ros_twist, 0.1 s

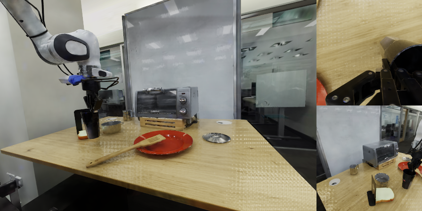R 463 64 149, 2 11 -99, 18 98 11, 6. Camera 86 -478 250, 87 47 -13, 47 -88 -7

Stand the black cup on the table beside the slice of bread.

twist: {linear: {x: 0.034, y: 0.002, z: -0.025}, angular: {x: 0.00, y: 0.00, z: 0.00}}
gripper: {position: 0.000}
